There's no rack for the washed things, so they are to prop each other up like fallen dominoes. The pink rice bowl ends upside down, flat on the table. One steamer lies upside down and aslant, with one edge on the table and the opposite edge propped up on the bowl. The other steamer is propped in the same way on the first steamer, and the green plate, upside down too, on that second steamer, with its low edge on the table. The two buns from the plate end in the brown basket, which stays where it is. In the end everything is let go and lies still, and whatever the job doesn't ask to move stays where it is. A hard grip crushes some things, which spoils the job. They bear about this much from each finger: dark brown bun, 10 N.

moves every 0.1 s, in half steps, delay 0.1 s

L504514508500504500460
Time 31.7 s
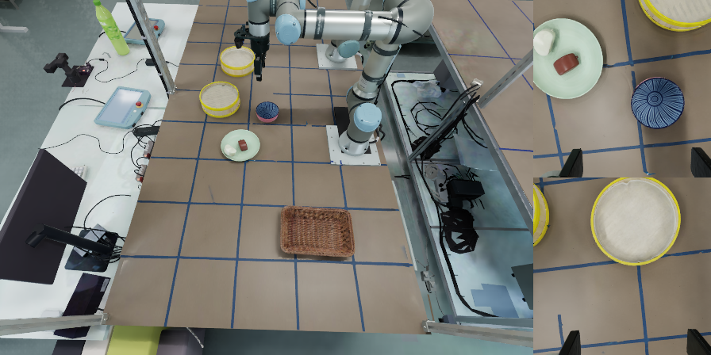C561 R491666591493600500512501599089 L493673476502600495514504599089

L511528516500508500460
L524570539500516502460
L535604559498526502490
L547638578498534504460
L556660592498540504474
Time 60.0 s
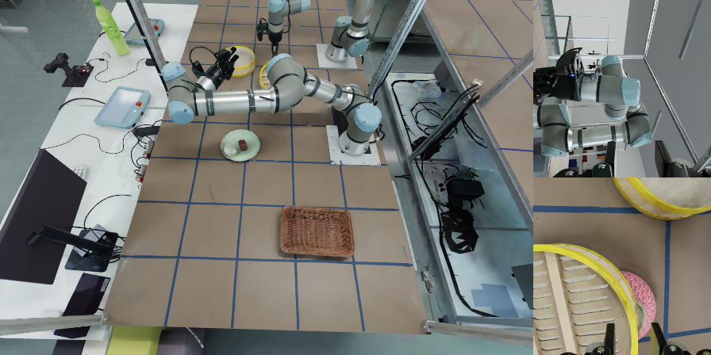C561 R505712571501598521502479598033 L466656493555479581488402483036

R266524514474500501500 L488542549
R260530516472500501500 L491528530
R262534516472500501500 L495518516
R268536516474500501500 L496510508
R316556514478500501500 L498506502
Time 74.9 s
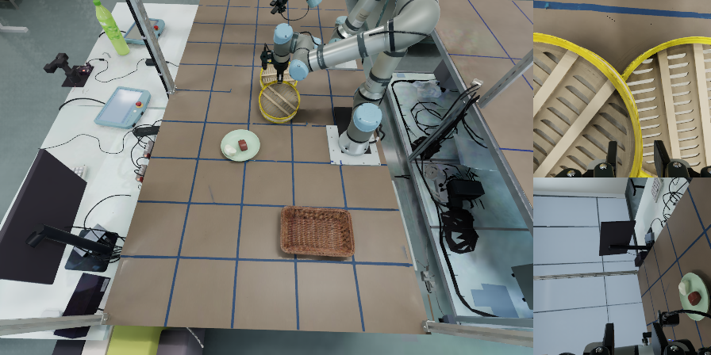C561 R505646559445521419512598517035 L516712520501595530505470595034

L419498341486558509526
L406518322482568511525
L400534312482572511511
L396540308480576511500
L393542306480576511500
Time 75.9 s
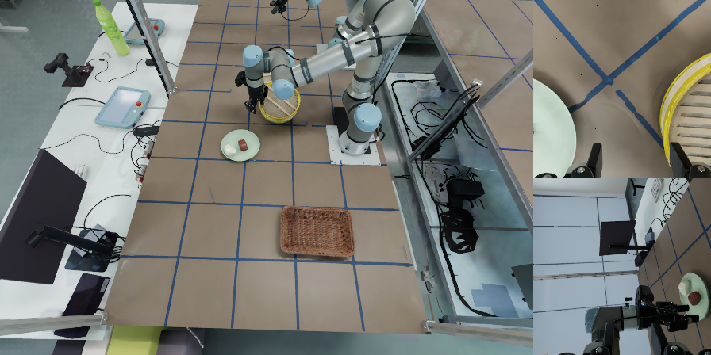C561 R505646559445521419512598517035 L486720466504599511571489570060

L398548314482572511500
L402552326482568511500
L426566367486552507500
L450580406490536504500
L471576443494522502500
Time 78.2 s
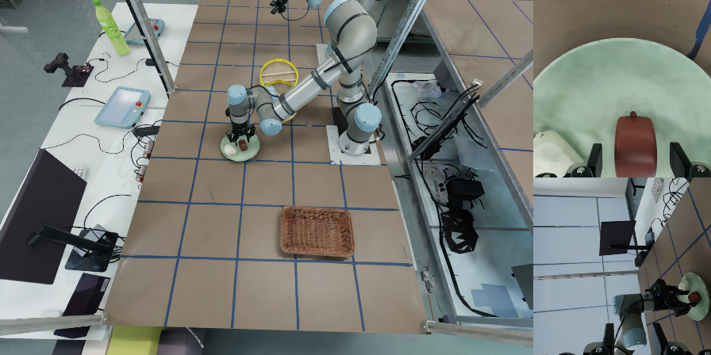C561 R505646559445521419512598517035 L470746438501600500593499537060

L500524500
L500510500500502500473
L500502500500502500473
L498496500500502500473
L498492500
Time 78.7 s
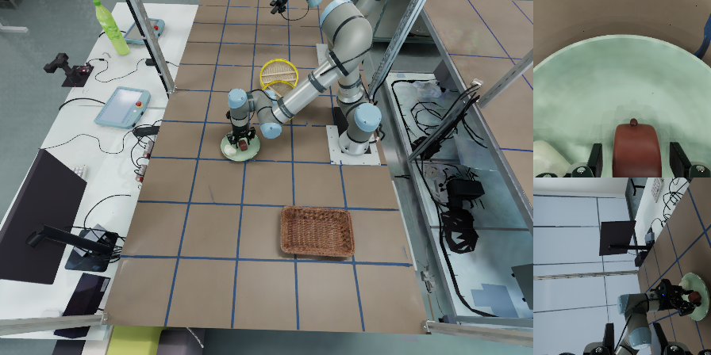C561 R505646559445521419512598517035 L470749438501600500593499536045

L498492500500500500488
L500492500
L498494500
L498494500
L498494500
L498494500
L498494500
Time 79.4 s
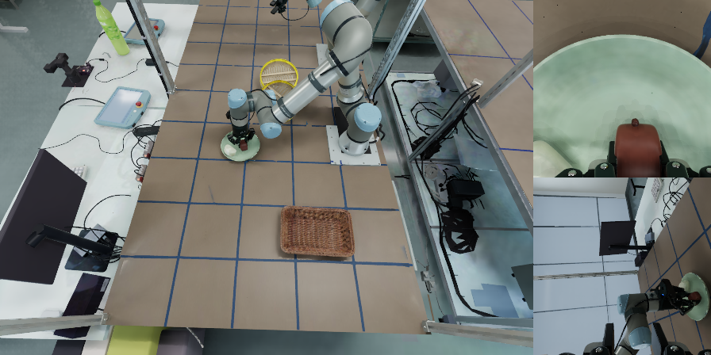C561 R505646559445521419512598517035 L470748438501600500593499536033

L500496500
hold
hold
hold
hold
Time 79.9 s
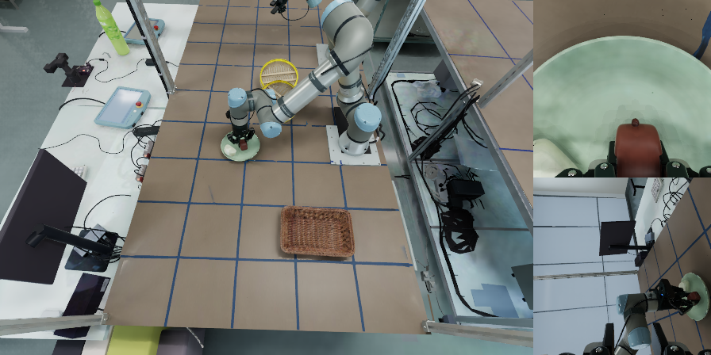C561 R505646559445521419512598517035 L470747438500600500593500536033

L500490500
L500478500
L502444498
L502410496
L511392483
L523380471
L525398467
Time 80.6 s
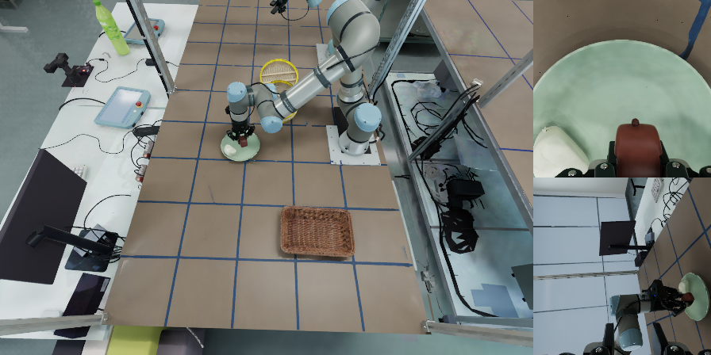C561 R505646559445521419512598517035 L470737437501600500593499536033

L525418469
L517446477
L511468485
L506482492
L502490494
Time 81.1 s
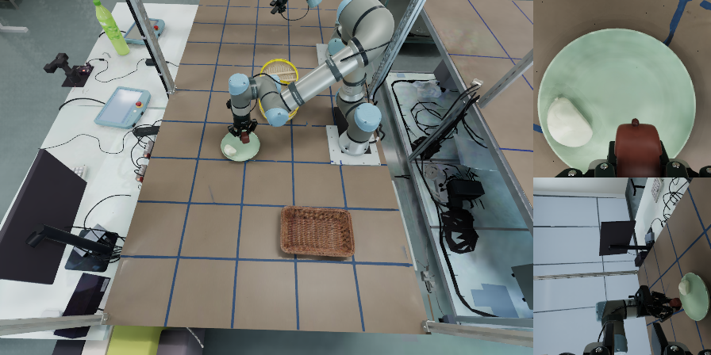C561 R505646559445521419512598517035 L473727433501600500593499536033

L500496496
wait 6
L513500487
L525498473500496500500
L557496431500490500500
L588494398500486500500
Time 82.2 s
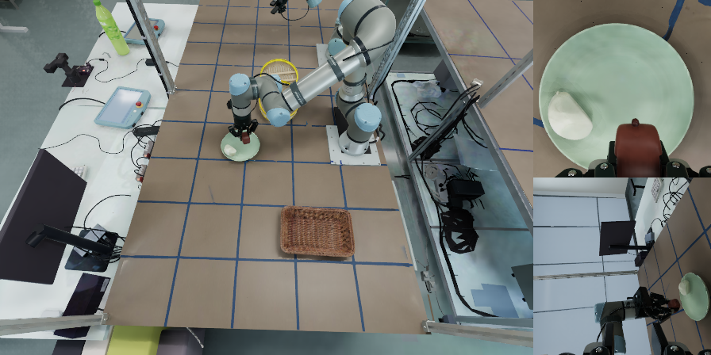C561 R505646559445521419512598517035 L475726431501600500593499537033

L614494365500482500500
L633492342500478500500
L643492330500476500500
L650492323500476500500
L652492321500474500500
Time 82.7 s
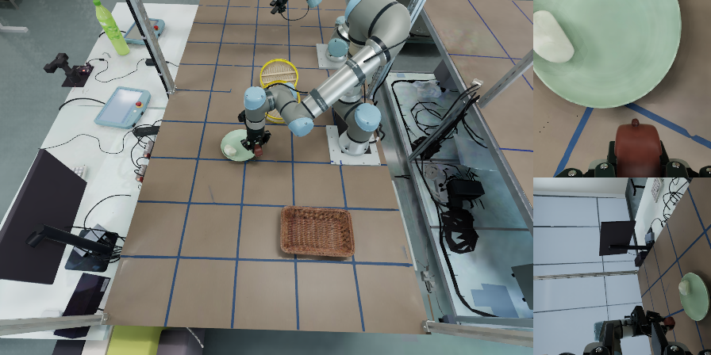C561 R505646559445521419512598517035 L493725409500600500589500546033

L654492321500474500500
L654492321500474500500
L654492321500474500500
L656492321500476500500
L656490321500476500500
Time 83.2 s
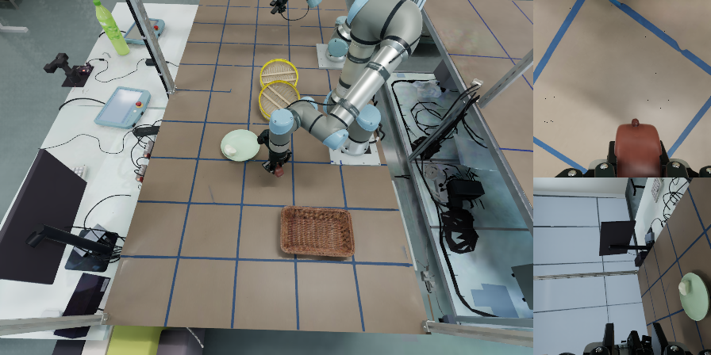C561 R505646559445521419512598517035 L515724381500600500582500558033

L656490321500476500500
L656490321500474500500
L656492319500474500500
L654490317500474500500
L654492317500474500500
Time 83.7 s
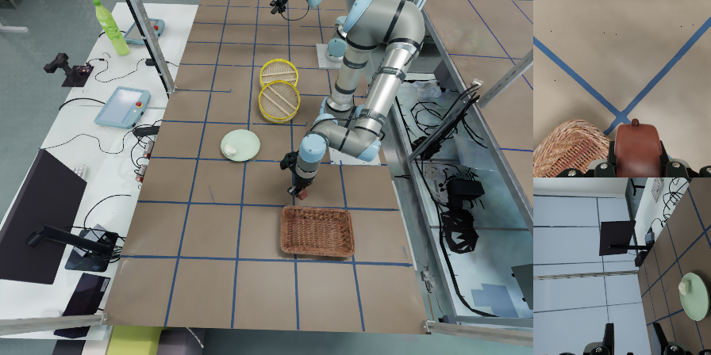C561 R505646559445521419512598517035 L538722354500600500573500568033

L654492319500476500500
L641516338500478500500
L626542354500480500500
L592592396502486500500
L563636429500490500500
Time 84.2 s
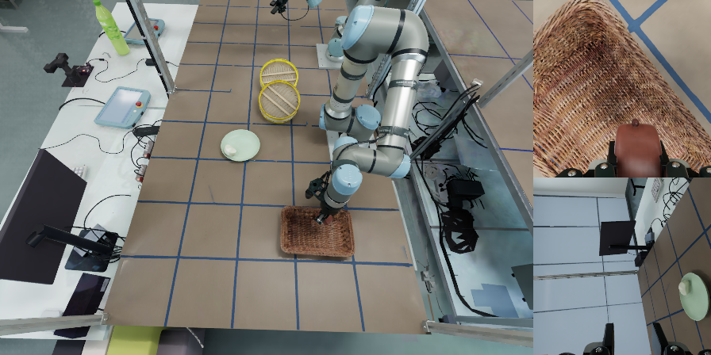C561 R505646559445521419512598517035 L559724329500600500565500576033

L536644460
L519640481
L510610494
L504580500
L502550502
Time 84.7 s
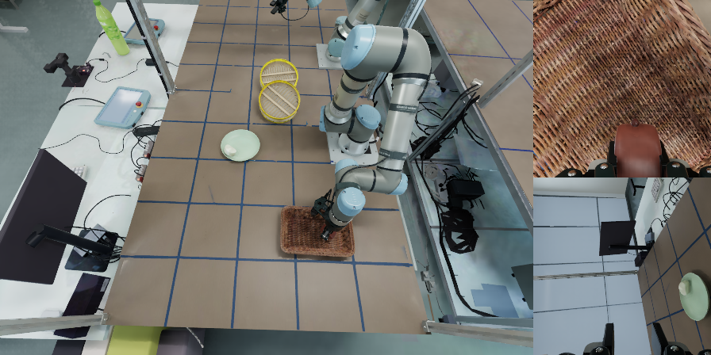C561 R505646559445521419512598517035 L563743323500600500563500578033

L502530502
L502518502502500500523
L500510502502500500523
L500506502502500500523
L500502502500500500522
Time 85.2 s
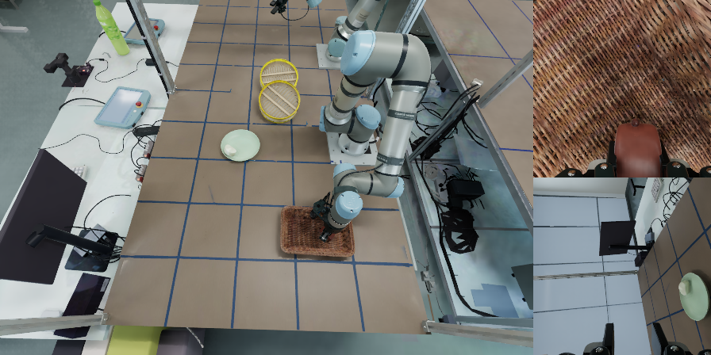C561 R505646559445521419512598517035 L564747324500600500563500578048

L500500502500500500508
hold
hold
hold
hold
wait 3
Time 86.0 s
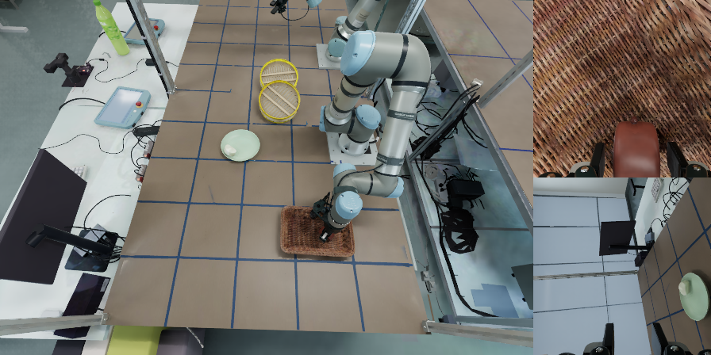C561 R505646559445521419512598517035 L564747324500600500563500578056

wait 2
L500482500
L500464498
L494418502
L490378506
L465372532498500502500
L440376557496500502500
L404410592494498504510
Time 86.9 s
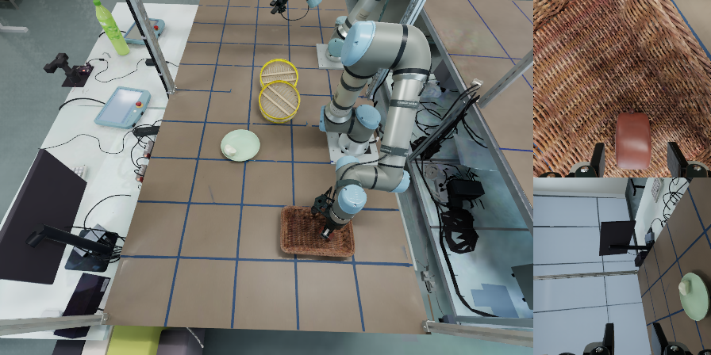C561 R505646559445521419512598517035 L561733326500600500563500578056

L375442620492498506510
L354470641490498506510
L343486653490498508510
L337494659488498509500
L333498663490498508500
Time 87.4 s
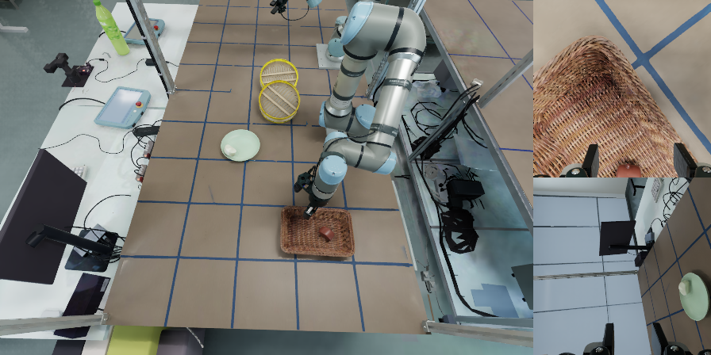C561 R505646559445521419512598517035 L541726345497600495562506578066

L333500665490498508500
L333500665490498508500
L333500665488498509500
L333500665488498509500
L331500666488498509500
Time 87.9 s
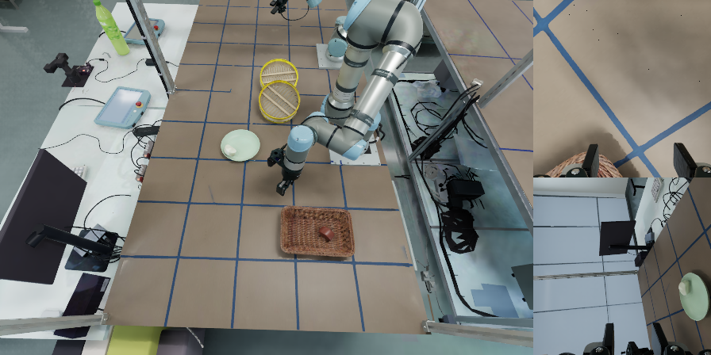C561 R505646559445521419512598517035 L516725369492599490561513579066

L331502668490498508500
L331500666490498508500
L331500666490498508500
L331500666488498509500
L329500668488498509500
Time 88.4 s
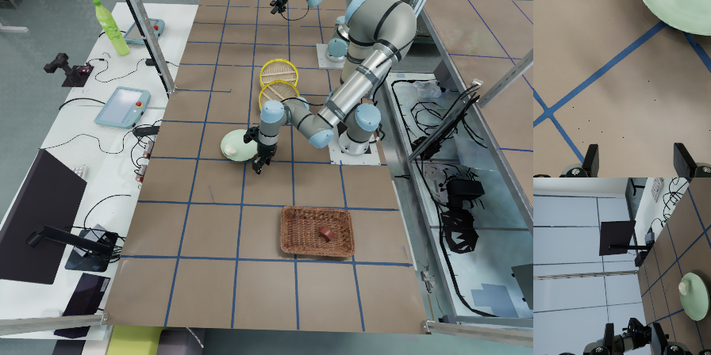C561 R505646559445521419512598517035 L491725394489598485559519578066

L329500668488498509500
L329500668488498509500
L335506661490498508500
L341510655490498508500
L377536621492498506500
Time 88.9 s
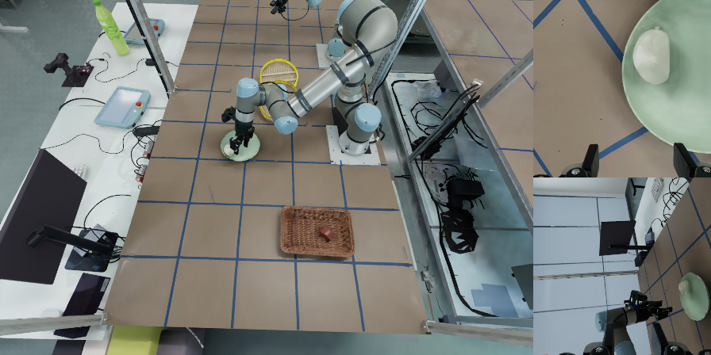C561 R505646559445521419512598517035 L465725418485596479557526578066

L412560588494498504500
L446566554
L471564531
L485548515
L492530508
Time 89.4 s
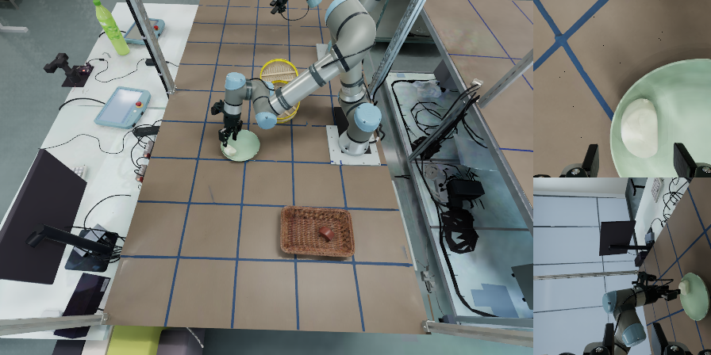C561 R505646559445521419512598517035 L455734429483596476556529577066

L496518504
L500512502
L500508500
L500506500
hold
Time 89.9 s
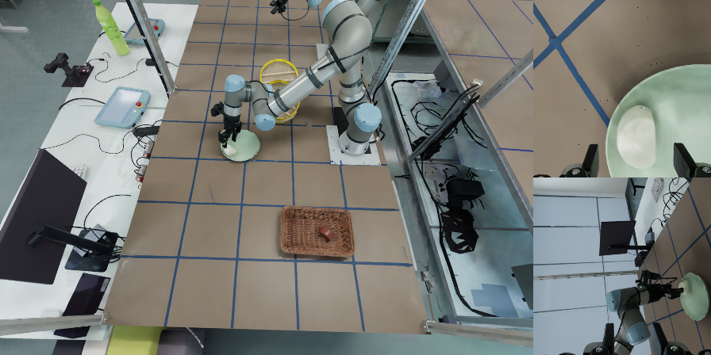C561 R505646559445521419512598517035 L454735429483596476556529577066

hold
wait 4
L500516496500492500500
L502534490500482500500
L497556484500480500500
L495572480500482500500
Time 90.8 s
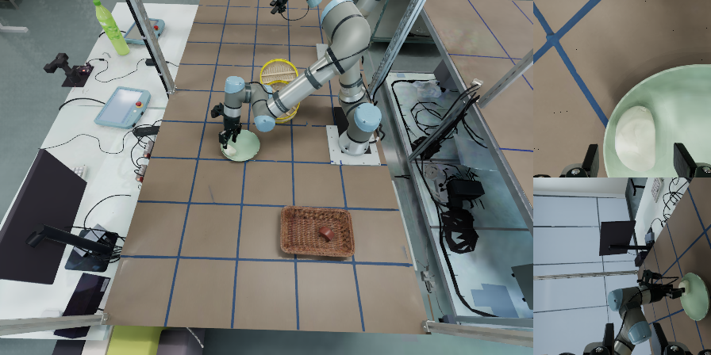C561 R505646559445521419512598517035 L455738428484596475553529580066

L493566480500488500500
L493556482500492500500
L495538486
L496524492
L498512494500500500469
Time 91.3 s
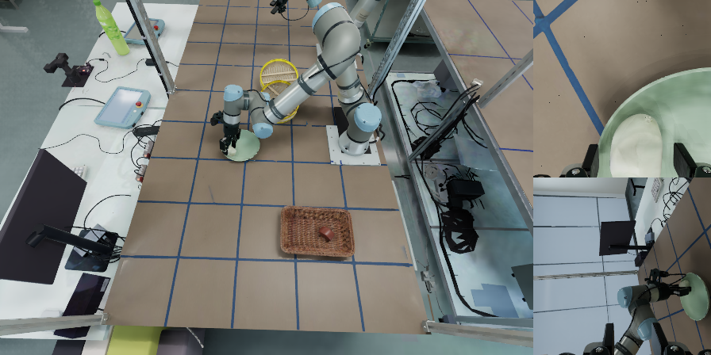C561 R505646559445521419512598517035 L454747426486596475549529582066

L500502498500500500469
L500496498500500500469
L500494500
L500494500500500500484
L500494500
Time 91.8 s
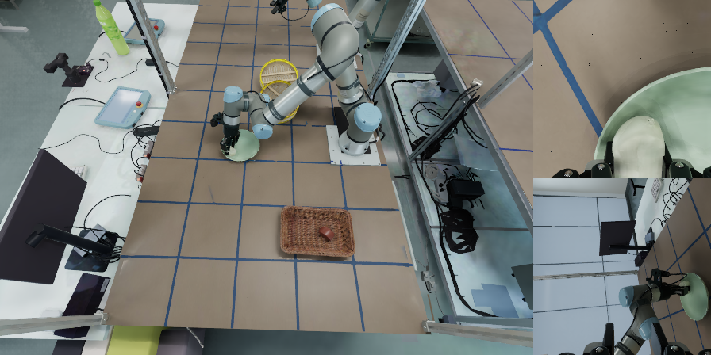C561 R505646559445521419512598517035 L454747426486596475549529582035

L500494500
L498494498
L498496498
L500496498
L500498500
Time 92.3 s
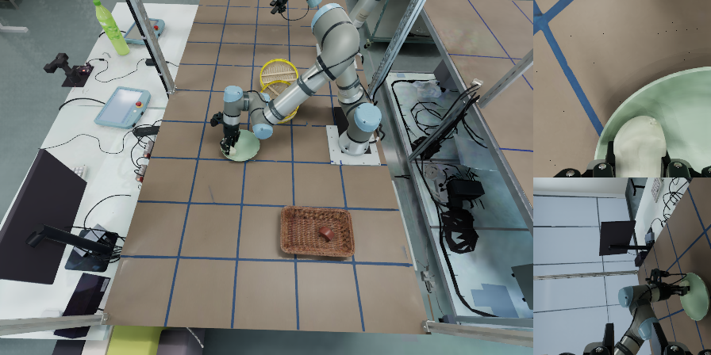C561 R505646559445521419512598517035 L454747426486596475549529582035

hold
hold
L500490500
L500478500
L502444498
L502412496
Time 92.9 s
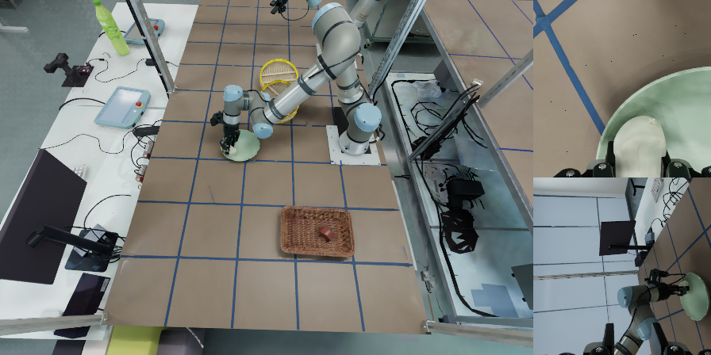C561 R505646559445521419512598517035 L454745426486596475549529582035

L513392483
L523382473
L527398471
L525418471
L519446479
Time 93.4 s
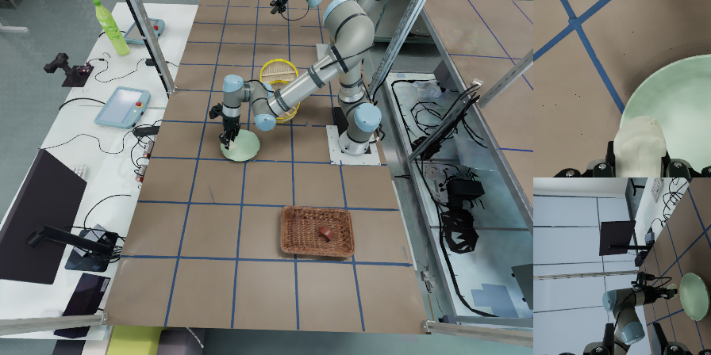C561 R505646559445521419512598517035 L456729423486596475549529582035

L511468487
L508484494
L504494498
hold
hold
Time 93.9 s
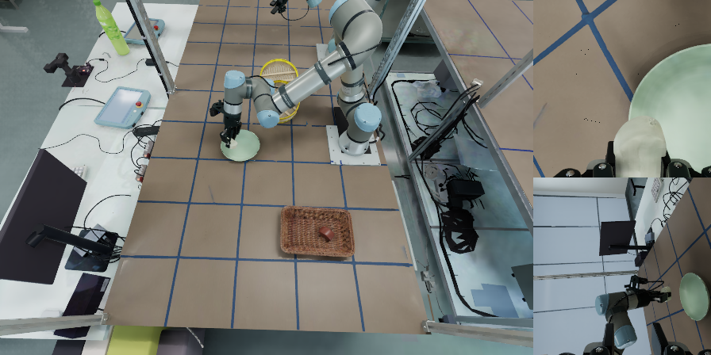C561 R505646559445521419512598517035 L458725421485596475549529582035

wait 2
L513500485502498500500
L525500471504496500500
L557498431506490498500
L588496398510484498500
L614494367512478497500
L635492346514476497500
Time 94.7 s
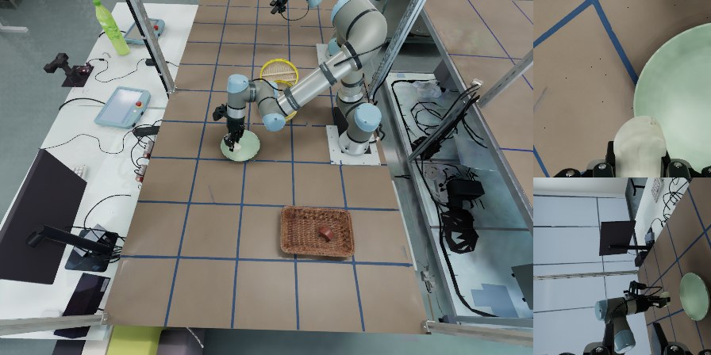C561 R505646559445521419512598517035 L465725412487597477545526585035

L645492334514474497500
L653492327514472495500
L655492325514472495500
L656492323516472495500
L656490323516472495500
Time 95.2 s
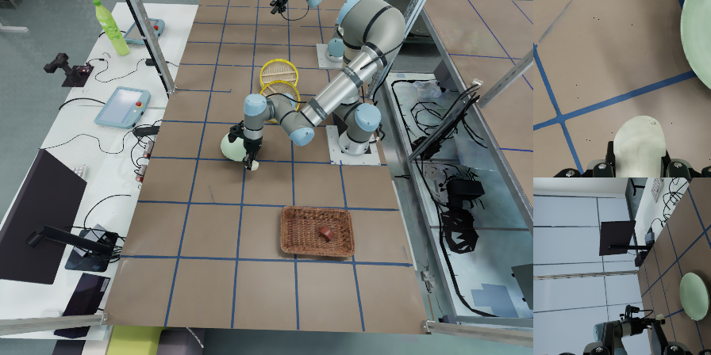C561 R505646559445521419512598517035 L487724387492598483533519593035

L656490323516472495500
L658490323516472497500
L658492323516472497500
L658492321516472497500
L658490321516472495500
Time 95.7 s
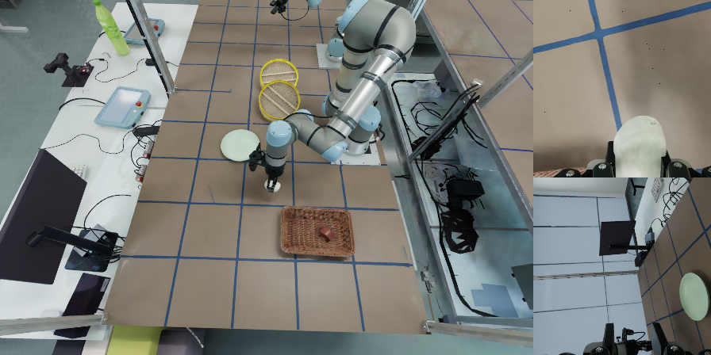C561 R505646559445521419512598517035 L511723360497599491519510598035

L656490319514472495500
L656492321516472495500
L641516338514476495500
L628540356512478497500
L593592394508484498500
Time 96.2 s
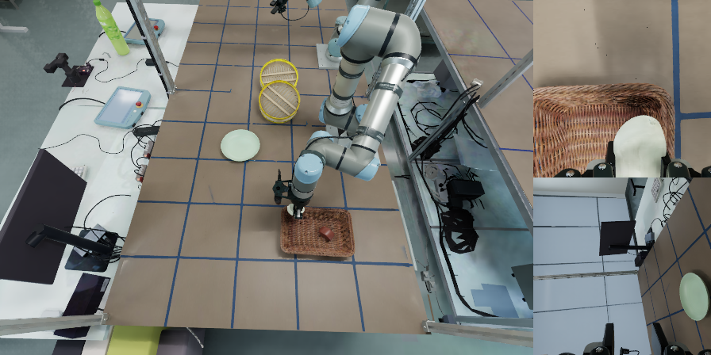C561 R505646559445521419512598517035 L533722334500600498506502600035

L563634429506488500500
L536644458504494500500
L519640479
L510610492
L504580496
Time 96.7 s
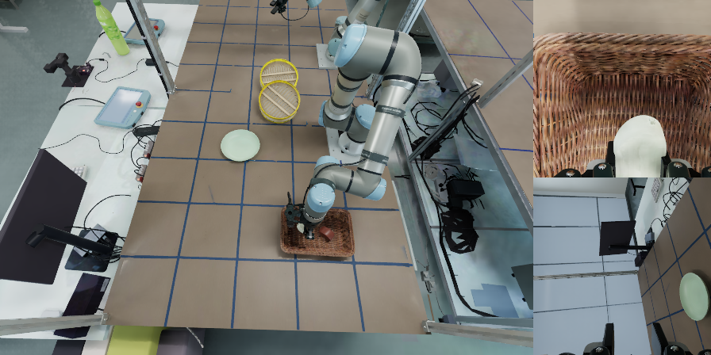C561 R505646559445521419512598517035 L541741325500600500501500600035

L502550498
L502530498
L500516500500500500527
L500510500500500500527
L500506500500500500527
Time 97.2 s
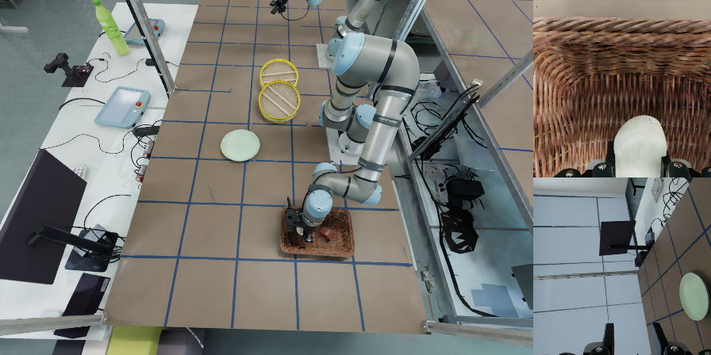C561 R505646559445521419512598517035 L541747325500600501501499600035

L500502500500500500527
L500500500500500500513
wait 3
L500478500
L500460500
L494414504
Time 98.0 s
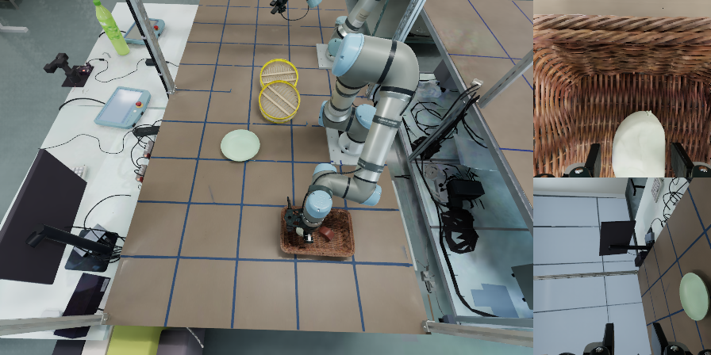C561 R505646559445521419512598517035 L541747325500600501501499600062

L490376508
L466370536508500500500
L441376563516500499500
L408408600526500499463
L382438631534500499463
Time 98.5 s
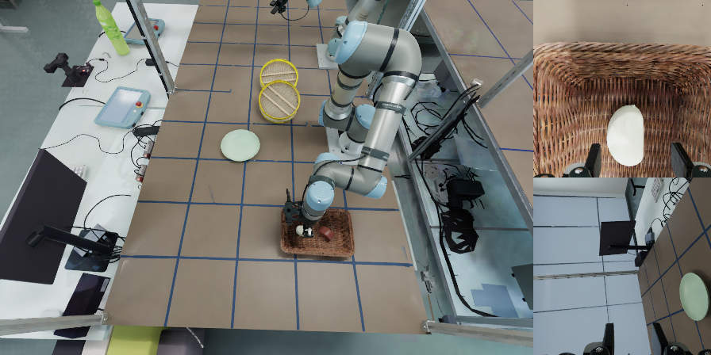C561 R505646559445521419512598517035 L537730330500600505501495600062

L361464654538500500463
L349480669542500500490
L343488675542500500478
L342494679544500498492
L340494679544500498500
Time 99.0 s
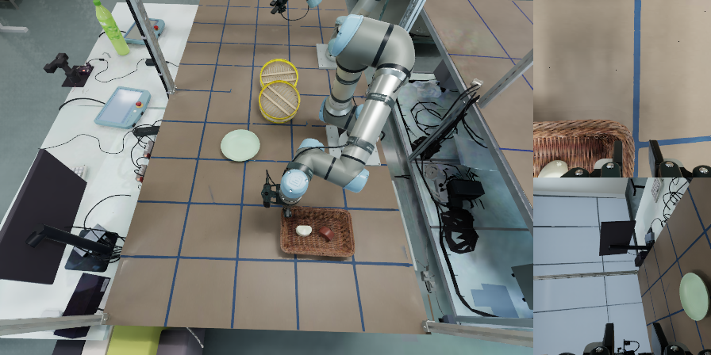C561 R505646559445521419512598517035 L515726353500597525501475597025

L340496681546500498500
L340496681546500498500
L340496681546502498500
L340496681546502498500
L340496681544502500500
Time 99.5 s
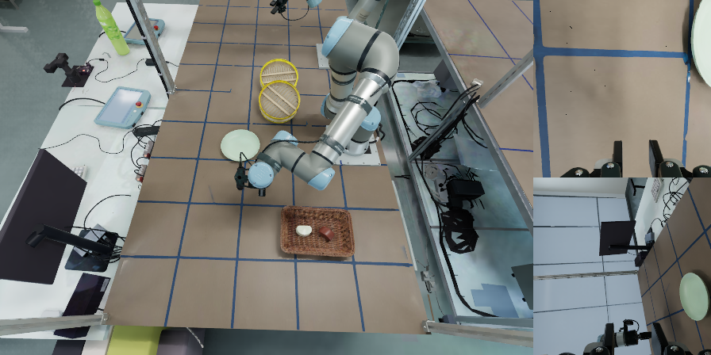C561 R505646559445521419512598517035 L491725380501588548501452588025

L345500675544500500500
L349504669542500500500
L384530631532500499500
L414554596524500499500
L448562558514500499500
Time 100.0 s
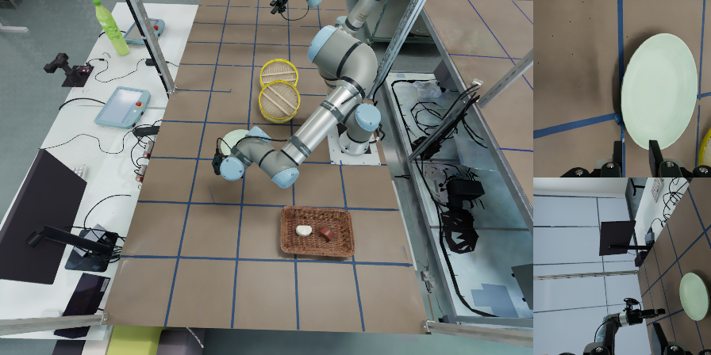C561 R505646559445521419512598517035 L470727404501576565501435576025

L471562533508500500500
L485546517
L492532508
L496518504
L498510504
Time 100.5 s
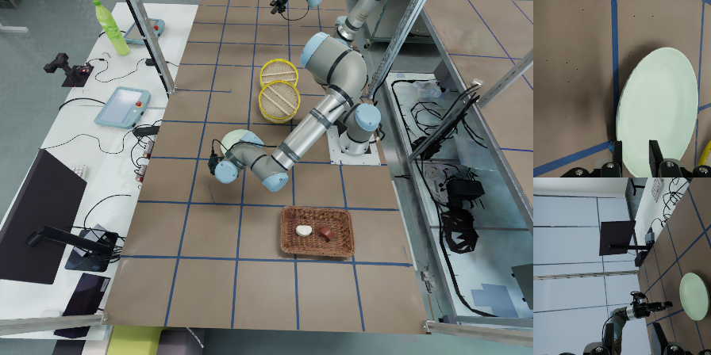C561 R505646559445521419512598517035 L466734408501574567501433574025

L500506502
L500504502
hold
hold
hold
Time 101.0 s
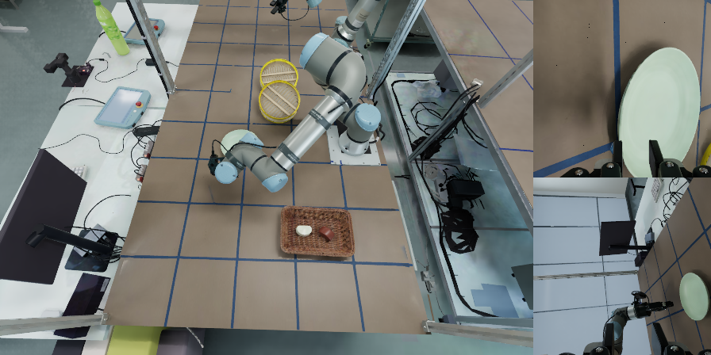C561 R505646559445521419512598517035 L466735408501574567501433574025

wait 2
L500512504
L500526508
L501548518
L499564528
L499566534
L500564540
L499550534
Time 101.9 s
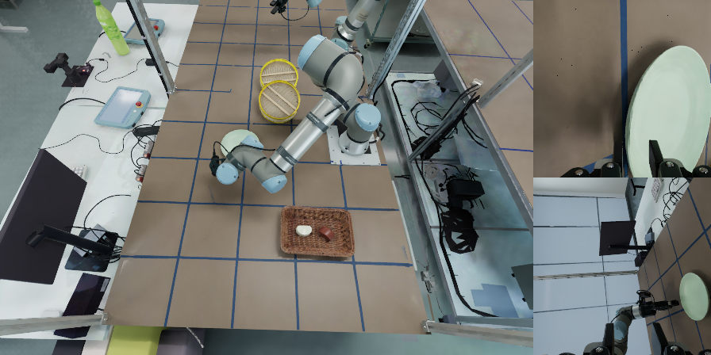C561 R505646559445521419512598517035 L466743412501574567501433574025

L501538528
L501524518
L501514512
L500506506500500500475
L500502502500500500475
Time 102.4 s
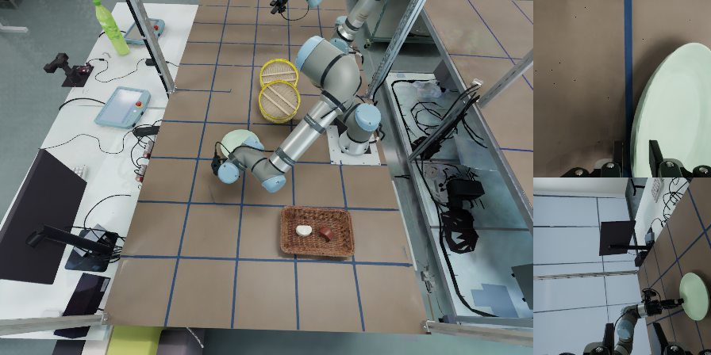C561 R505646559445521419512598517035 L466747415501574567501433574025

L500498498500500500475
L500496496
L500496496500500500489
L500496496500500500494
L500496496500500500494
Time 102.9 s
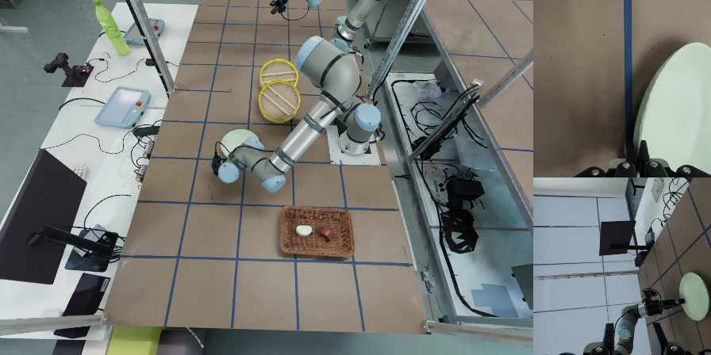C561 R505646559445521419512598517035 L467747415501574567501433574006

L500496496500500500494
L500498496
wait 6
L500484502
L500466502
L510424510488500501494
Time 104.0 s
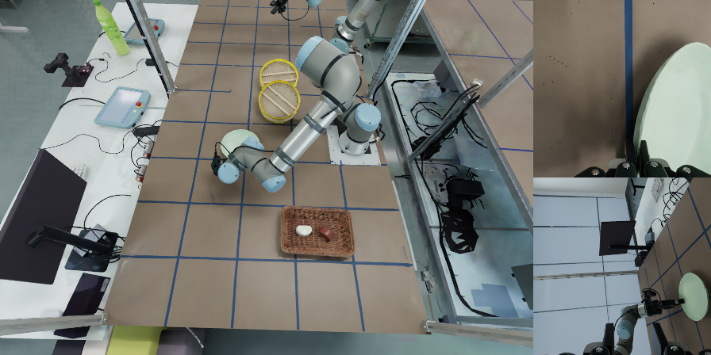C561 R505646559445521419512598517035 L467746415501574567501433574006

L519384515476500501494
L539354530454500500494
L560336543434500501494
L574326553418500502494
L583320558408500502494
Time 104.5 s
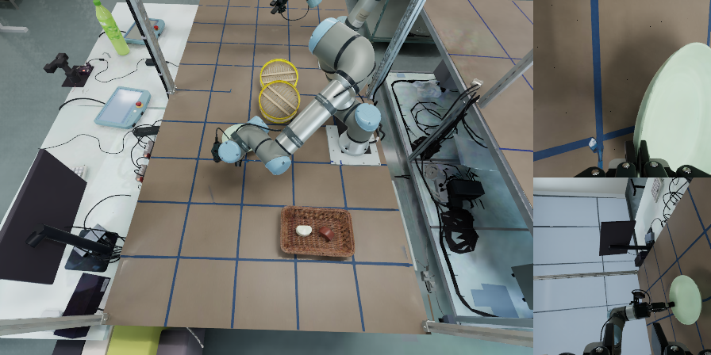C561 R505646559445521419512598517035 L472727418502586551501449586006

L589328560402500504494
L591336562400500504494
L591356562398500504494
L591372562398498504494
L591398562398498504494
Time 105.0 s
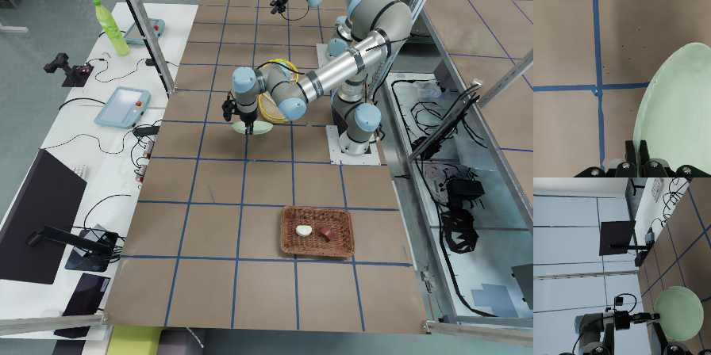C561 R505646559445521419512598517035 L485704427502600502502498600006

L591416562398500506494
L591442562398500506494
L589462562398502506494
L589478562398502504494
L589490564398502504494
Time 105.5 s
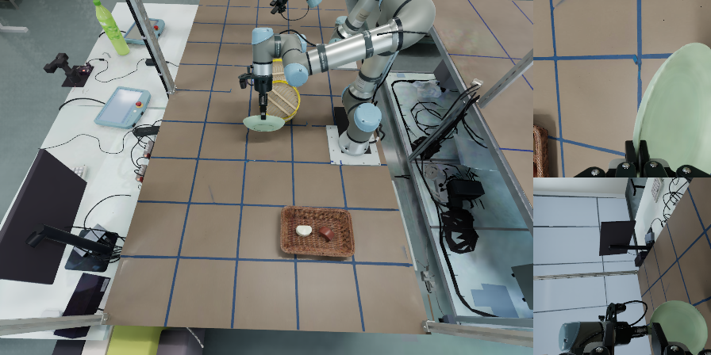C561 R505646559445521419512598517035 L499695437501587451502549587006

L587496564400502504494
L583500562402502504494
L573500557412504504494
L562500551424504503494
L546500540442506505494
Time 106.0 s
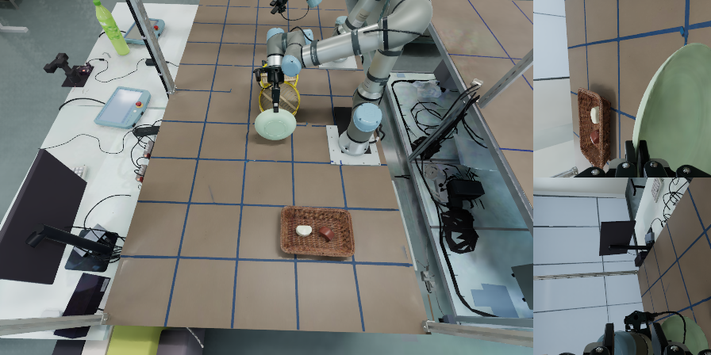C561 R505646559445521419512598517035 L512695445501553415501585553006

L533500531456504504494
L519498519472504503494
L511498512484502501494
L504498508492502500494
L502500504
